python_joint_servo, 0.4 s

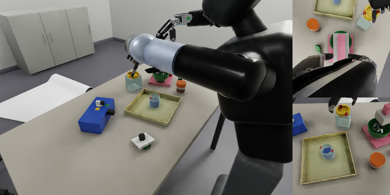R joints -113 -70 91 -71 -27 4 42, 446 -227 193, -15 44 -88, 94 35 1, 33, tips 1 21 144, -8 72 133, -10 40 76, -28 43 76, -45 48 72. L joints -113 16 -94 -37 -11 -10 -31, 496 -31 112, 22 11 -97, 47 -88 0, 86, tips -21 -17 141, -11 81 132, 0 49 79, 16 48 69, 34 54 70. Camera -32 591 496, 49 -67 -56, -81 -59 0
right.servo_j([-1.969, -1.225, 1.581, -1.233, -0.465, 0.064, 0.734])
right.gripper.move(0.033)
right.move_thumb(0.001, 0.021, 0.144)
right.move_index(-0.008, 0.072, 0.133)
right.move_middle(-0.010, 0.040, 0.076)
right.move_ring(-0.028, 0.043, 0.076)
right.move_little(-0.045, 0.048, 0.072)
left.servo_j([-1.980, 0.272, -1.633, -0.649, -0.192, -0.177, -0.546])
left.gripper.move(0.086)
left.move_thumb(-0.021, -0.017, 0.141)
left.move_index(-0.011, 0.081, 0.132)
left.move_middle(0.000, 0.049, 0.079)
left.move_ring(0.016, 0.048, 0.069)
left.move_little(0.034, 0.054, 0.070)

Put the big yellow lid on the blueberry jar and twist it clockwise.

right.gripper.move(0.038)
right.move_thumb(0.001, 0.022, 0.144)
right.move_index(-0.008, 0.071, 0.133)
left.servo_j([-1.948, 0.234, -1.646, -0.584, -0.207, -0.195, -0.513])
left.gripper.move(0.087)
